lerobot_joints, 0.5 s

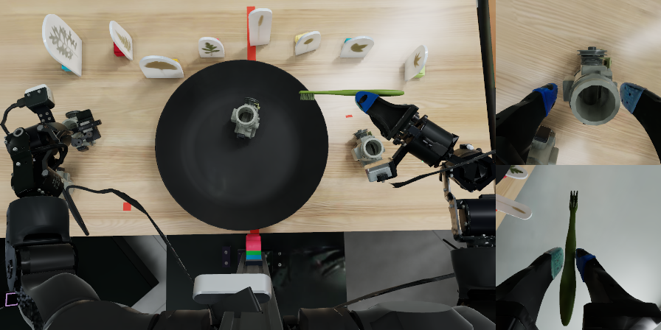R joints -4 48 -3 82 -56 -30 52, 318 -174 275, 60 80 -3, -28 24 93, 13. L joints -26 -39 17 41 -45 -2 48, 326 384 50, 33 11 -94, 31 -95 -1, 72. Camera 146 1 850, 12 1 -99, -2 -100 -1
{"right_j1.pos": -3.9, "right_j2.pos": 48.2, "right_j3.pos": -3.2, "right_j4.pos": 82.0, "right_j5.pos": -55.5, "right_j6.pos": -29.6, "right_j7.pos": 51.7, "right_grip.pos": 14, "left_j1.pos": -26.4, "left_j2.pos": -38.8, "left_j3.pos": 17.1, "left_j4.pos": 40.5, "left_j5.pos": -45.1, "left_j6.pos": -2.3, "left_j7.pos": 47.9, "left_grip.pos": 77}

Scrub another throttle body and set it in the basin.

{"right_j1.pos": -3.9, "right_j2.pos": 48.2, "right_j3.pos": -3.2, "right_j4.pos": 82.0, "right_j5.pos": -55.5, "right_j6.pos": -29.6, "right_j7.pos": 51.7, "right_grip.pos": 0, "left_j1.pos": -26.5, "left_j2.pos": -38.6, "left_j3.pos": 17.2, "left_j4.pos": 39.9, "left_j5.pos": -45.0, "left_j6.pos": -2.8, "left_j7.pos": 47.6, "left_grip.pos": 19}
